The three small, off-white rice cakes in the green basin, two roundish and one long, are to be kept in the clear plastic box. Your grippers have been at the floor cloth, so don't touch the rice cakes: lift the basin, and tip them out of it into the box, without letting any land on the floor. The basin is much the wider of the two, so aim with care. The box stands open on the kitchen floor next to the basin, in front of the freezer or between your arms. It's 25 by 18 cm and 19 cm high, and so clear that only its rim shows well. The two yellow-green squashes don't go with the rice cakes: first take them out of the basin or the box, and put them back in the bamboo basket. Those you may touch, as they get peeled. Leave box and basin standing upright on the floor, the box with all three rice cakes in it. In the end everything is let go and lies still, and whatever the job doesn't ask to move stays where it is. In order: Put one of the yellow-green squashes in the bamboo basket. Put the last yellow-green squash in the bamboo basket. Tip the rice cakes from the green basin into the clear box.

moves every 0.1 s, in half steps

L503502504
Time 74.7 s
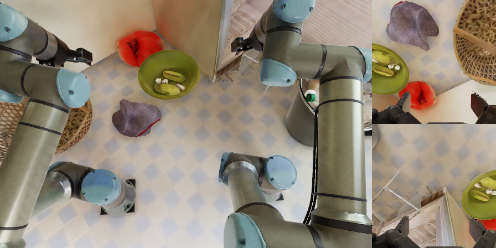C562 R552644394497588548400501493088 L405645387499589546400501495088

L510506513497496496500
L520512525495490493500
L535520539490482487500
L547526549489478486500
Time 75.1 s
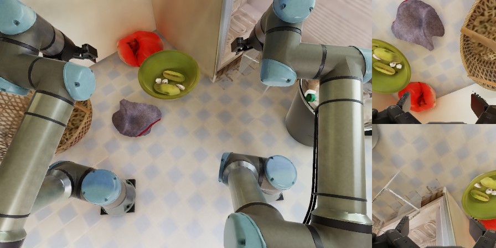C562 R552644394497588548400501493088 L409648392500590543401506488088

L556536560487474484500
L566544566485470482500
L575552571481464481500
L583560571479460481500
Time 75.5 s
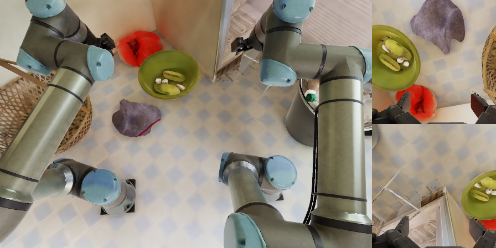C562 R552644394497588548400501493088 L421656404503594533407515467088

L589570572479458483500
L593578572477458486500
L596584567478456487500
L597590561478456487500
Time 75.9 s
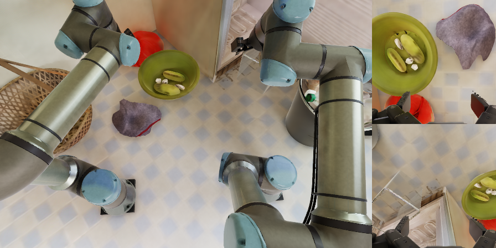C562 R552644394497588548400501493088 L437671416504598521421516441088

L596594553478454491500
L593596547479456493500
L590594540479458495500
L582590533481462497500
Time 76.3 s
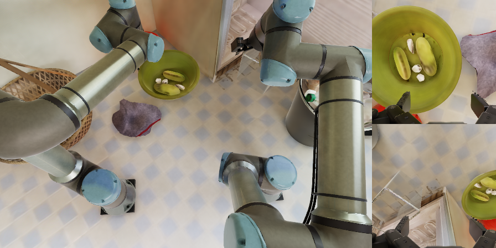C562 R552644394497588548400501493088 L454688425504600508441509419088

L573584526484466499500
L564574520486470500500
L551562514488476502500
L538546510490482502500
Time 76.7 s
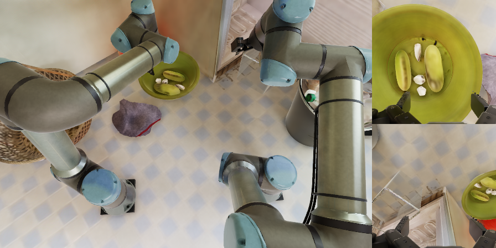C562 R552644394497588548400501493088 L465701428503600500457502410088

L523530506494488501500
L512514502498494500500
L504502499
L502500500
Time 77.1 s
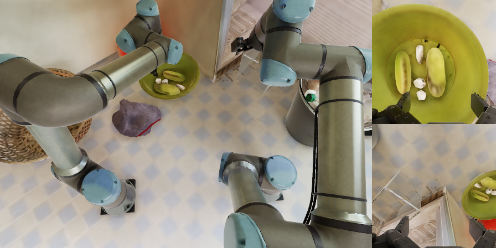C562 R552644394497588548400501493088 L467704429503600499461500408088

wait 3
L514558502496498503500
L534666498491494508500
L539712491487494510500
L523640490491496508500
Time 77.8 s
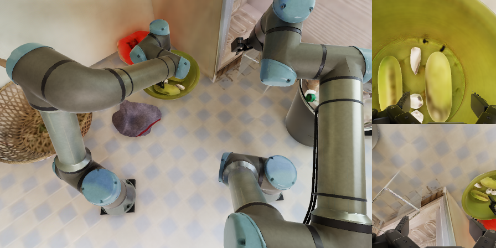C562 R552644394497588548400501493088 L472730428499600494463494407088

L505542495
hold
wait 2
L500510500502500500490
L500520500502500500490
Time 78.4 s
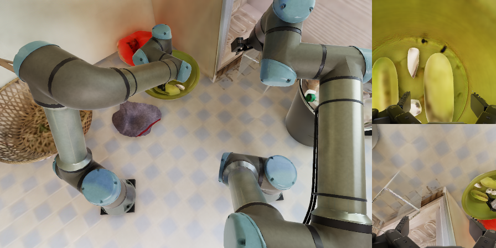C562 R552644394497588548400501493088 L472733428498600494464493407082

L500518500500500500491
L500518500
L500520498
L500522500
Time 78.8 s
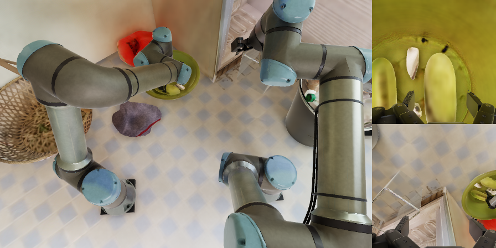C562 R552644394497588548400501493088 L472736428498600493464493407078

L500520498
L500518498
L500518498
L500518498
